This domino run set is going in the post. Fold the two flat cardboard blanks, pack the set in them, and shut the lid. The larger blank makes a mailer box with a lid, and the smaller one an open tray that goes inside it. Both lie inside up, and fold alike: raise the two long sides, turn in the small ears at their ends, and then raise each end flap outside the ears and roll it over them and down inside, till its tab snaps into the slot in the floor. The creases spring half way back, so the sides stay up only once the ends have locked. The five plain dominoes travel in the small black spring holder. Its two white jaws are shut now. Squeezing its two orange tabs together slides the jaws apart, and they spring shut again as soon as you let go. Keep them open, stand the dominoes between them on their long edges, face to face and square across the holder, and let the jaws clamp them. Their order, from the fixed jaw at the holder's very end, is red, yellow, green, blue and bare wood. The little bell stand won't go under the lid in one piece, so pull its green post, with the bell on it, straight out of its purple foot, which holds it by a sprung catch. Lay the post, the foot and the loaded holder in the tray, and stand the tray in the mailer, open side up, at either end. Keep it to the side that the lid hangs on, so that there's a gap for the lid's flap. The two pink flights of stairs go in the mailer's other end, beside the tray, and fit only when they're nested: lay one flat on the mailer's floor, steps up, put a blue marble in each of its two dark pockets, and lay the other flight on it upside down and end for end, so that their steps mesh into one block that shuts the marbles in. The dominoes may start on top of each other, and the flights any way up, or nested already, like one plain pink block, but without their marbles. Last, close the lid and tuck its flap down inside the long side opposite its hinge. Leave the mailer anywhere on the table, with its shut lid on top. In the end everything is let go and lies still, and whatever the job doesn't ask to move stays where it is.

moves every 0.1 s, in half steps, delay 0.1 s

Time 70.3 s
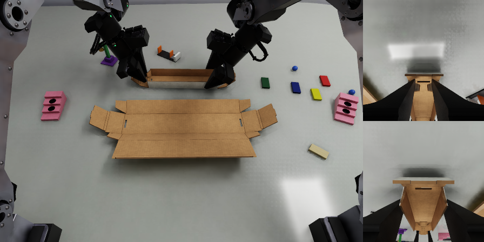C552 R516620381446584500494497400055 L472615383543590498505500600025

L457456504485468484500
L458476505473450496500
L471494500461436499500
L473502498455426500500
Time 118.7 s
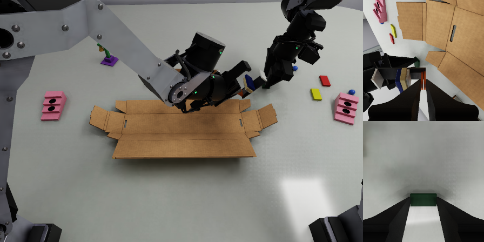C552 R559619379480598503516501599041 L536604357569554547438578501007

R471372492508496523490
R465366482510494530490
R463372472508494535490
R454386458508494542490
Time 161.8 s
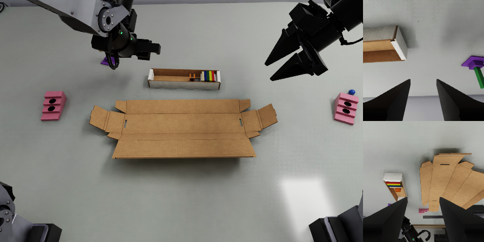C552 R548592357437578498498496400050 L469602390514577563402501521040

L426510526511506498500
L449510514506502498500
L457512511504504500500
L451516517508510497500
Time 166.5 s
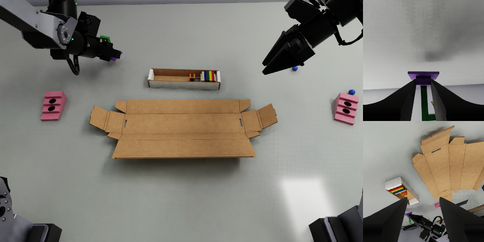C552 R544589358433574495467464412050 L448607403532565569410499543022

R468492506441550505500 L597474425500534500490
R468492506440548503500 L595478427500534500490
R470494505441548500500 L595480427501534497490
R468494506440546499500 L595486427501536497490
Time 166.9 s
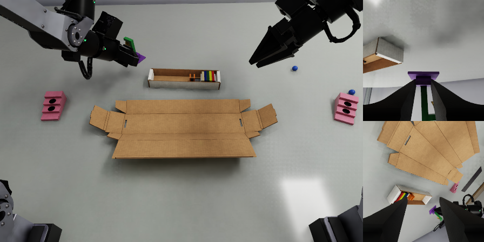C552 R538587359428569491442433454050 L468602389548564560422499563022

R467494505438546500500 L594490425502536499490
R468496506437546498500 L596494424502534499490
R467498505438544497500 L597496425501534497490
R467498505437542495500 L597500425501536497490
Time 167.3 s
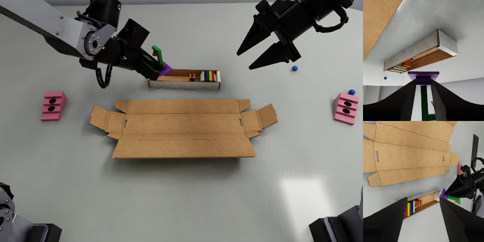C552 R531585360425564486434425511050 L487600375561563547439499580022

R469498503436542494500 L596502428503536498490
R470500505435542492500 L598512430505536497490
R468500506435540492500 L596520431502534496490
R468502506434540490500 L556518457499520498490
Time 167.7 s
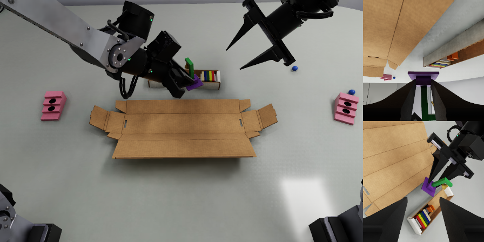C552 R525584361422560482443447563050 L507601361572561533461498592022

R468504506434538490500 L519506485500508500490
R469506503434538490500 L499496506
R469508503433538488500 L497494507
R479504501461520494500 L498496504
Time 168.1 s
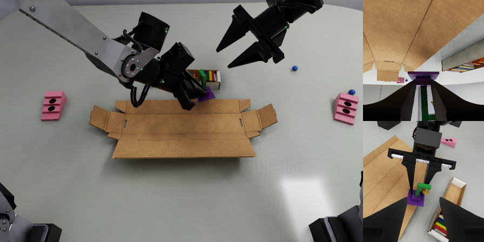C552 R519585363420556477465490593050 L512604357574561527467499594022

R491502501490502499500 L498496504
L499496503
hold
hold
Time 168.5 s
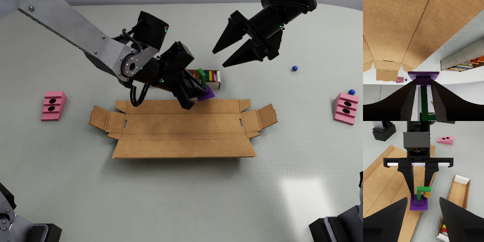C552 R517585363420554475470500595050 L512603357574561527467499594022

hold
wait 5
R488510496
R475518490
R470520486498502501500
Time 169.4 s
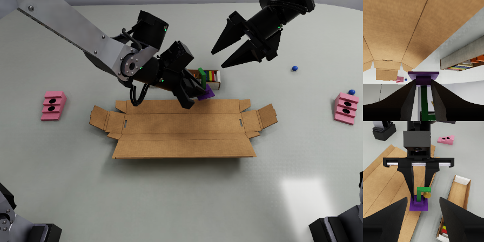C552 R516586363420555475470500595050 L512603357574561527467498594022

R475518487
R483512492
R486510493
R487508494499500503500
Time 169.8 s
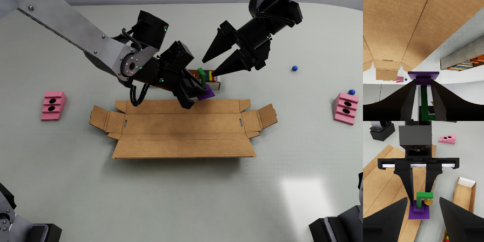C552 R511590361420554474470501595050 L512603357574561527467498594022

R487506494
R488508496
R488508496
R493506497
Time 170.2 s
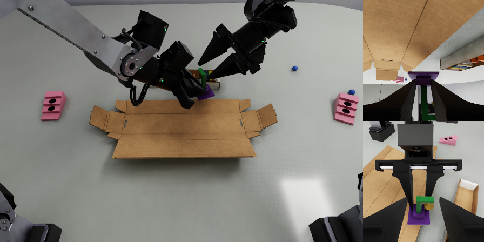C552 R509591360419553474470501595050 L512603357574561527467498594022

R496502498
R497502499
R497500499498502501466
R498500501498502501466
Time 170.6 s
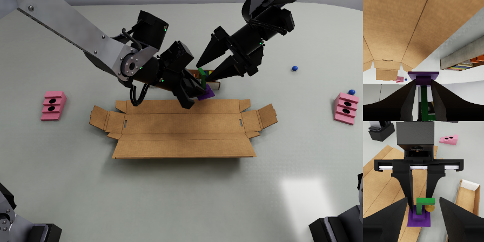C552 R508592359419553474470501595044 L512603357574561527467498594022

R500500500500500500480
R500500500500500500489
R500498500500502500489
R500498500500500500489
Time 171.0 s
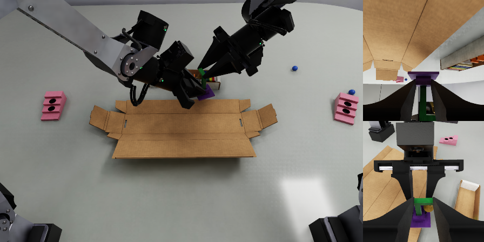C552 R508592359419553474470501595028 L512603357574561527467498594022

hold
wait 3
R500490500 L500502500
R498480501 L500504500
R497474499 L500508500
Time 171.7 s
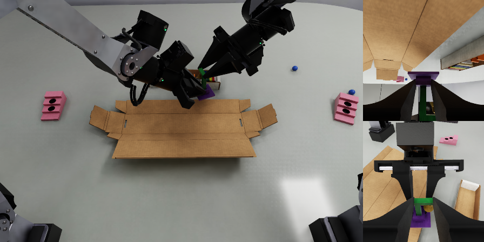C552 R508592359420553474470502595028 L512603357575561527467499594022

R496472500 L500508500
R494474499 L499510498
R493472497 L498512497
R492468495 L498512497
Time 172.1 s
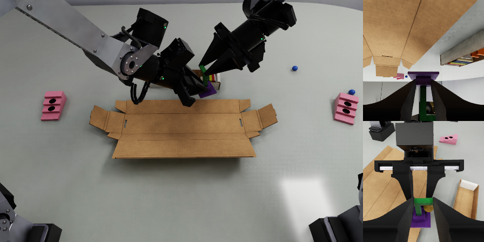C552 R508590359421555474470502595028 L513601358576559528468498595022

R491464497 L496514498
R492466495 L496514498
R497482499 L499504498
R498490501
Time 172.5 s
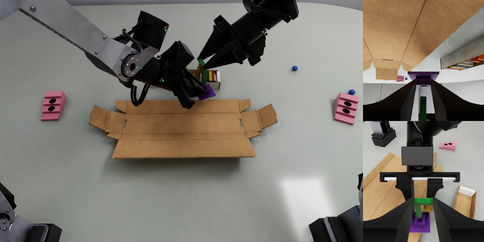C552 R507585359419553474469501595028 L512603357575560527467498594022

R498494501
hold
hold
hold
R532486498
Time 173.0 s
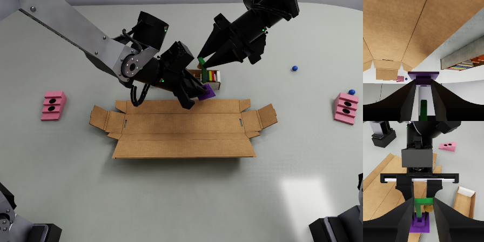C552 R507584359419553474470501595028 L512603357575560527467498594022

R564478499
R587480506 L490496518488476508490
R590488506 L479492537474452515490
R585500502 L480484546473444517490
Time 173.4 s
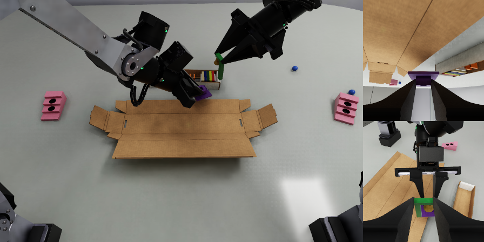C552 R519580358419552473469501595028 L509605359568566531455503589022

R585510502 L485478550479442516490
R553512501 L484486549483442514490
R520506501 L482492550485440514490
L479502549488438515490
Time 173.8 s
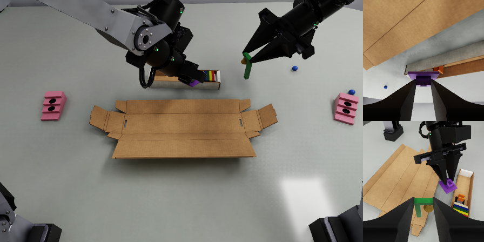C552 R532581359419553474471501596028 L504602369543579545421509560022

L482504550493438514490
L481508552497438514490
L481514552501438513490
L493508533503464508490
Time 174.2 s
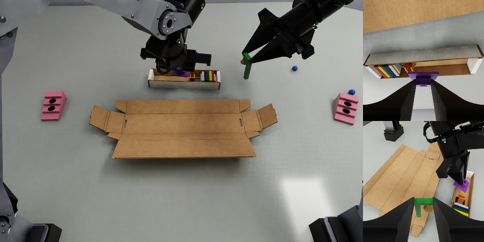C552 R532581359419552474470501595028 L499604379510584554401502516022

L505502511501492502490
L506498501
L506496501
L506496501
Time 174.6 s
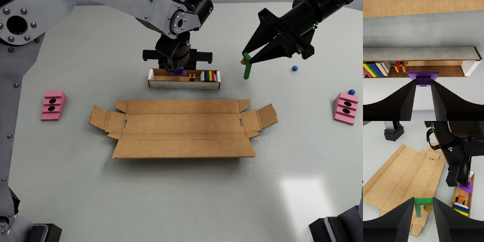C552 R532581359419553474470501595028 L498606381502584554400498507022

L506496501
L503498501
hold
hold
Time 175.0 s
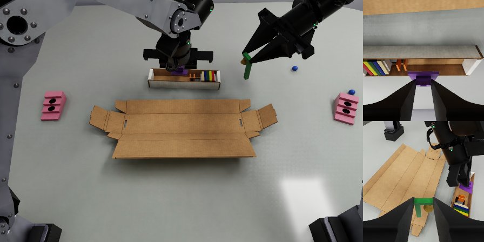C552 R532581359419553474470501595028 L498605381503584555400499507022

hold
L503506498497500499506
L504512495496498498500
L503516501
L502522506
L500524507
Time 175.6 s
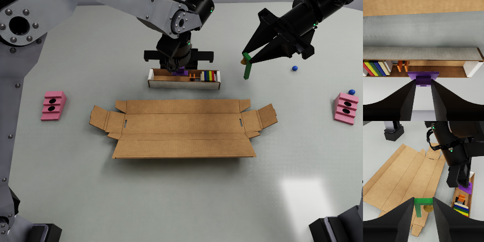C552 R532581359419553474470501595028 L499607381503584554400500506022

L500520507
L500516504
L499516503
L498518501
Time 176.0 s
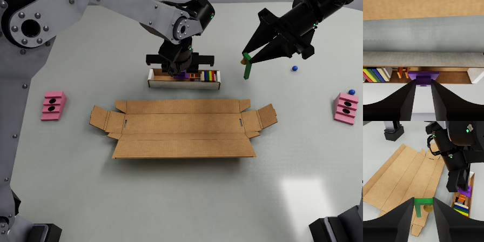C552 R532581359419553474470501595028 L500610382504584554400500506022

L497520499
L497514499500500500515
L497508499500500500515
L498504501500502500509
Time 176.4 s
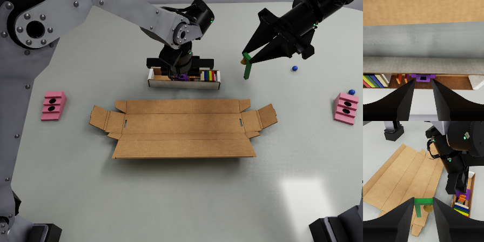C552 R532581359419553474470501595028 L500612382504584554400501506031

hold
hold
hold
hold
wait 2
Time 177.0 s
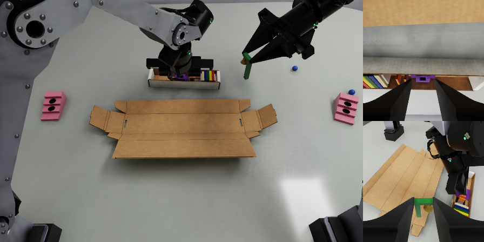C552 R532581359419553474470501595028 L500612382504584554400501506036

hold
R484504508526476500490 L500474496
R469510518548454500490 L498448489
R456510524555448500490 L480428477
R457512525555448500490 L466418470499500498500
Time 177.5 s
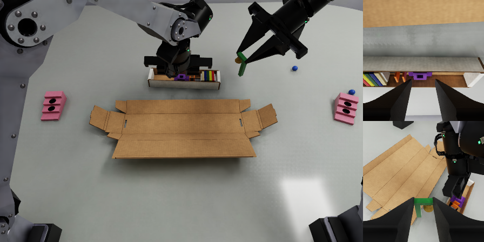C552 R528582360425559470451481585028 L498608380503585553400500506036

R458514527556446502490 L441430453496500500500
R456518528556444502490 L423440447492500503500
R456522528553444501490 L412448440492500503507
R456522528552442502490 L412450440491500501507
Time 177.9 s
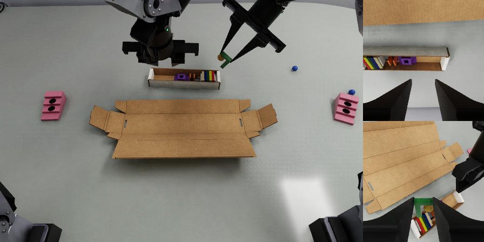C552 R521586363438571467424454546028 L487595372504586551400500507037

R456522528550442504490 L411456436491500501511
R456524528550442504490 L409458437492500503508
R456526528550440504490 L408462435492500503500
R455528527549438502490 L408464435493500500500
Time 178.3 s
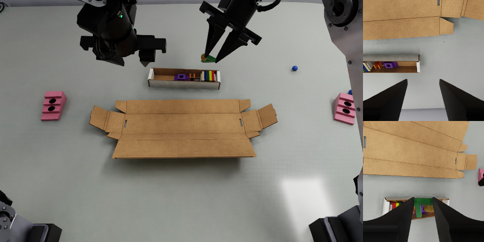C552 R514591368450581471417446491028 L470586361503589546400500508049

R455530527546438501490 L408468435493500500500
R454530528546438501490 L407470434491498501500
R454534528545438500490 L407476434491498501500
R455534527543438501490 L407480434493500500500
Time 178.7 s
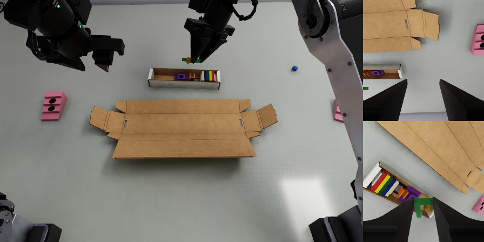C552 R508597373460589478430455444028 L454581350503591541400500509049

R454538525542438499490 L407488434491500501500
R455542527541438497490 L407494434492498503500
R454546525540436496490 L444498458
R454548525542436495490 L481500481
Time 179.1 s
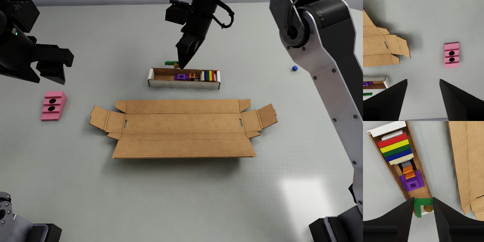C552 R499606379470595492471483406028 L434578337502593536400499510049

R471530514524464496490 L501500494
R488514500504492500490
R497504499
hold
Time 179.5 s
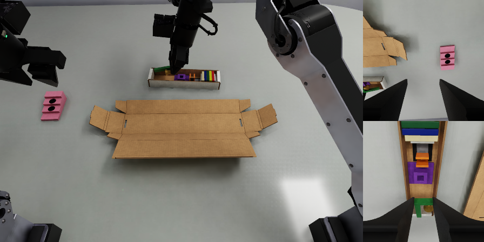C552 R494611382473596499493497400028 L433578336502593536400499509049

hold
hold
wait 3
R504508502
R507518503502504499490
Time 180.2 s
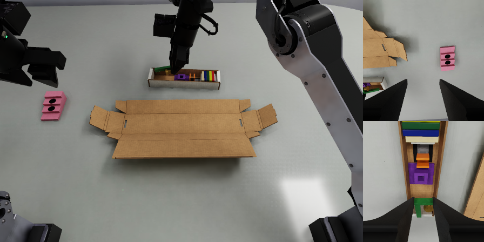C552 R494611382473596499493497400028 L433578335502593536400499509049

R506514501
R502514496
R500512500
R500512500
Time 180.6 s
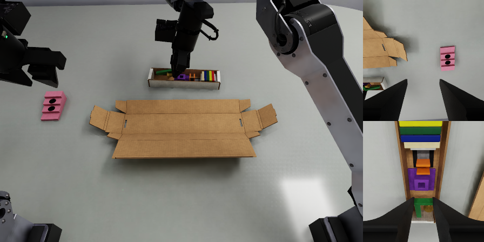C552 R495614382474596500491498400028 L433578335502593536400499509049

R499514498
R500516500
R499516498
R499510498
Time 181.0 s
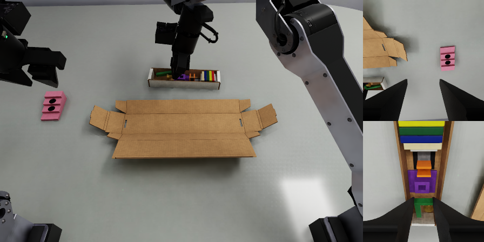C552 R495616383473596501491498400028 L433578335502593536400499509049

R501508497500500500514
R499504498500500500507
hold
hold
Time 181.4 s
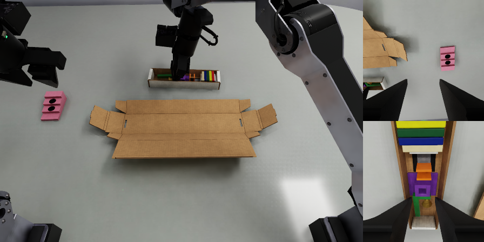C552 R495617383473596501491498400036 L433578335502593536400499509049

hold
hold
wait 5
R502474499 L515512497500530496500
R502446499 L531522492497562492500
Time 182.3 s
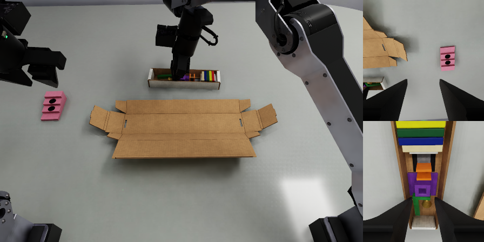C552 R495617382473596500491498400035 L434578335504593535401499514049

R530442483483498504500 L533534488501570490510
R559446469470496510500 L532538491504570488510
R589472461459498514500 L533544488507568486506
R598490453456500517500 L534548490512566485500
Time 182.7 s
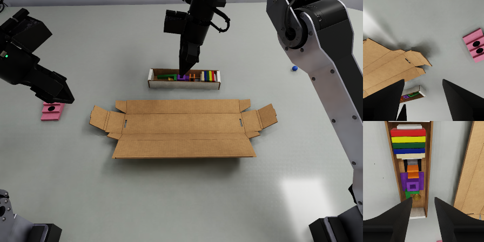C552 R502607377469594486494483402035 L441584333528592529422504562059

R597506444455504522490 L536550489518566484500
R595512441454506525490 L535554487522564483500
R595524441459510529495 L534558486529562482500
R590530444461516532500 L534562486530560480500
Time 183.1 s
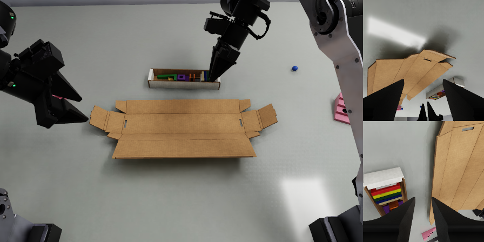C552 R520608366454579461498455411026 L448593332551583523463497593060

R554522463476510518500 L534568486534556478500
R520510483489504505500 L535570484538552478500
R493500493 L519548485520528487500
R494498499 L503522491501506497500
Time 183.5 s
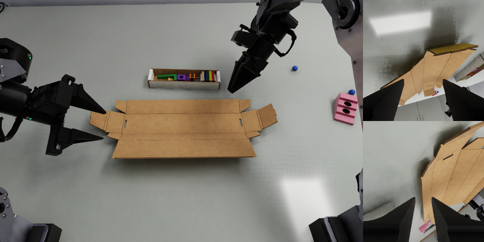C552 R530611360443568454497442419025 L455605330569570518500475597060

R500498500
L499498506
L499498506
L499498506
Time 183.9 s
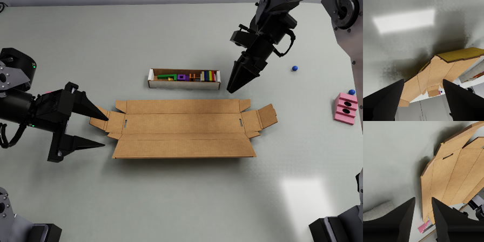C552 R530611360443568453498442418025 L456607329570569516501476597060

hold
hold
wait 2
R497522492
R496540486
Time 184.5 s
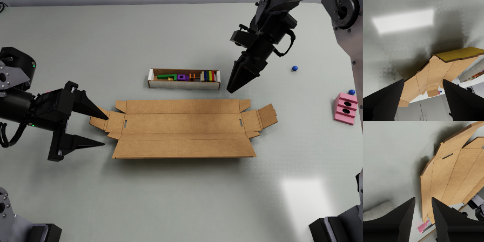C552 R529611360443568454499443418025 L455607329570569517501475597060

R497538485
R498526478
R498518475
R499514472
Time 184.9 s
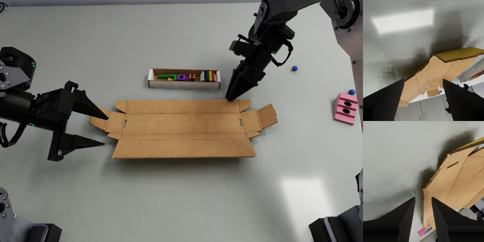C552 R529617357443567454499443418025 L455607329570569517501475597060

R499506484
R500506493499500498492
R499508498502500499492
R499508498502500499495
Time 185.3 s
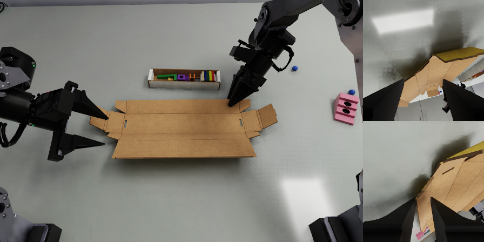C552 R529618354443567453499443418020 L455607329570569517501475597060

R499506498
R499496491499500498483
R499490484499502498483
R499492487502500499492
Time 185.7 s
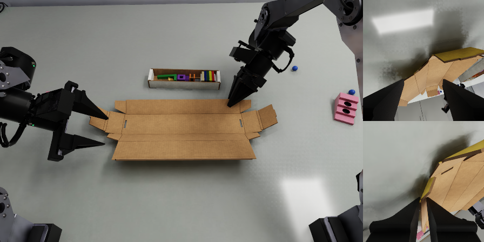C552 R529617353442567453499442419006 L455607329570569517501475597060

R500502493
R500504493
R500506496
R499506498
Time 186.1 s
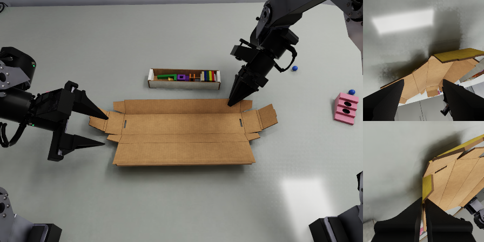C552 R529615352442567454499443418002 L455607329570569517501475597060

R500506500
R500506500
R500506500
R500506500
R502504499
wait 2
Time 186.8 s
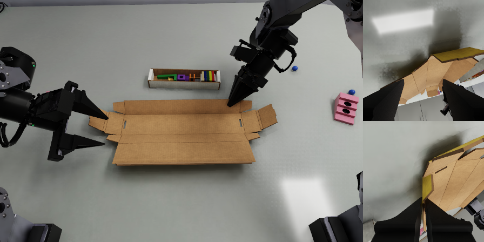C552 R529616352442568454499443418002 L455607329570569517501475597060

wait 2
R501502497513500499498 L504518500
R501500497529500498498 L510534501
R501498497538500499498 L514546496496500498500
R501500497539500498498 L516548492
